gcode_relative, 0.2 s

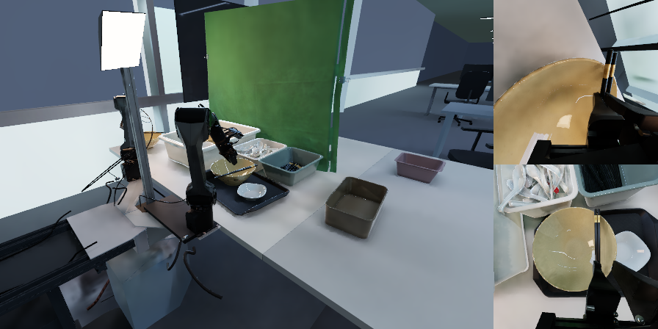R 264 -170 151, 46 -6 -89, -16 -99 -2, 27. L 237 748 96, 32 37 -87, 60 63 49, 6. Camera -410 -908 572, 66 63 -40, 70 -72 1

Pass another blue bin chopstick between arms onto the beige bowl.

T1 G91 G1 X0.6 Y-0.5 Z0.1 A0.0 B0.0 C0.0 S27.6
T2 G91 G1 X0.0 Y0.0 Z0.0 A0.0 B0.0 C0.0 S0.0
